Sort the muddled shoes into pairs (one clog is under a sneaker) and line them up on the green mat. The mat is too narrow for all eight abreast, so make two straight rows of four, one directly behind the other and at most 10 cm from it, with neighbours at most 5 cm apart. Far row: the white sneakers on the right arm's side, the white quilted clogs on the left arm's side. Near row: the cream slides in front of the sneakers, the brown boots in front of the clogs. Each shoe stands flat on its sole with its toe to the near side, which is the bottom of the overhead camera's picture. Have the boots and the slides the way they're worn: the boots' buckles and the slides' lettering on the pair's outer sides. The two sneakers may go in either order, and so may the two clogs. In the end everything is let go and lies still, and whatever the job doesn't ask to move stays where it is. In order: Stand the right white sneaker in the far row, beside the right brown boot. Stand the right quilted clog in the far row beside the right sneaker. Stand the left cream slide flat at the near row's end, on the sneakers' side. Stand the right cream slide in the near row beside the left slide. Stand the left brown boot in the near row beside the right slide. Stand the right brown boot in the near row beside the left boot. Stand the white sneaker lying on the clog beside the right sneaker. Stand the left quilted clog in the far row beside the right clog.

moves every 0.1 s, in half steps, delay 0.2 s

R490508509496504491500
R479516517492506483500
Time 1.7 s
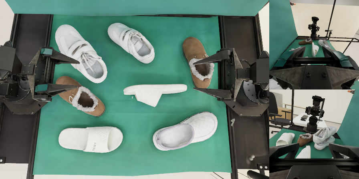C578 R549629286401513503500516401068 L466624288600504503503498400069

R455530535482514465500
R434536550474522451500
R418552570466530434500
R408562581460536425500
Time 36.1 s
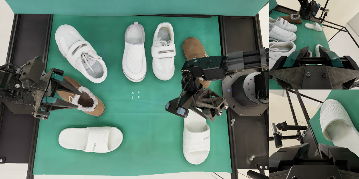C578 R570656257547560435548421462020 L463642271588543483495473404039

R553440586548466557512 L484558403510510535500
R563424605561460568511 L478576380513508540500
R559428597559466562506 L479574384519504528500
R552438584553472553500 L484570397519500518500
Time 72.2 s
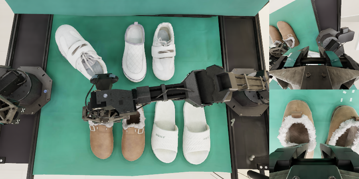C578 R479669259504599484400503497026 L415637263503600497406504534037

R456432596531464544500
R449430610540456548500
R446426623550450548512
R443420628558446548512
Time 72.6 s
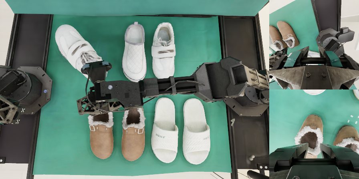C578 R473659269485599495404484476026 L415637263503600497406504534037

R449430618558448540507
R455440607555454535500
R468466577543466525500
R477488559533476519500
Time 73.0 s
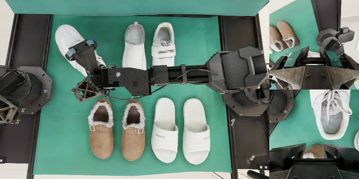C578 R465651287459590516424477439037 L415637263503600497406504534037

R488506538519488512500
R493512524510494508500
R497500515505498505500
R499488515
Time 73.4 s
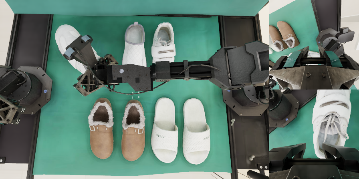C578 R462653294450583524435482426037 L415637263503600497406504534037

R499482513
R499480515
R499482513
R499480513
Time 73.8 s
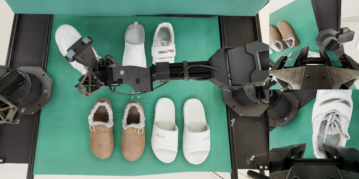C578 R462655295449583525436483425037 L415637263503600497406504534037

R498480511
R500486508
R499492506
R498496502
hold
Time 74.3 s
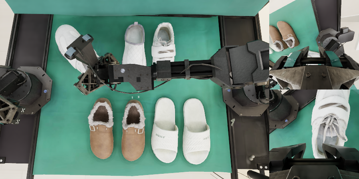C578 R462653296448582525436483425037 L415637263503600497406504534037

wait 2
R498504500
R494508499
R486520501
R478528503
R471546507500502500500
R469560509
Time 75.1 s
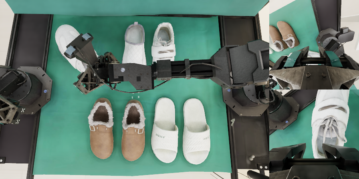C578 R461652296447581525436482425037 L415637263503600497406504534037

R470562513
R472560513
R478550511
R481544506
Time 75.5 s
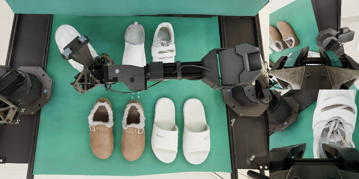C578 R457658298447581526436482425037 L415637263503600497406504534037

R486534503
R492528500
R496526499
R496524499
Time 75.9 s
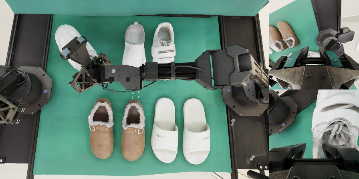C578 R454661299447580526436482426037 L415637263503600497406504534037

R496524501499500496463
R496524499499500496463
R498520500500500498477
R500514498500500498487
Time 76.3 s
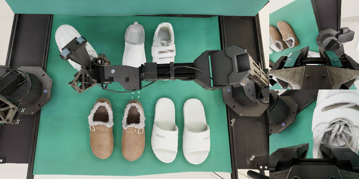C578 R454661299447581526436482426024 L415637263503600497406504534037

R500514498500500498487
R500512498500500498487
R500504498
R500494498
R500472498
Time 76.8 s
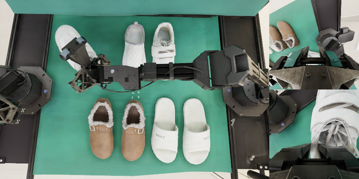C578 R454662299447581526435482426014 L415637263503600497406504534037

R500452498
R498444500
R498442500
R498458500
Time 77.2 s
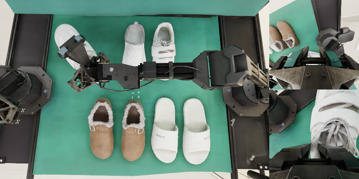C578 R454659299449582526435483426014 L415637263503600497406504534037

R498472498
R498480500
R496482501
R496482501
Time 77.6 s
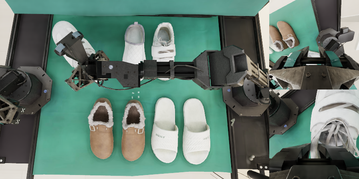C578 R454655299450582526434483426014 L415637263503600497406504534037

R496484501
R498486500
R498488500
R500492500
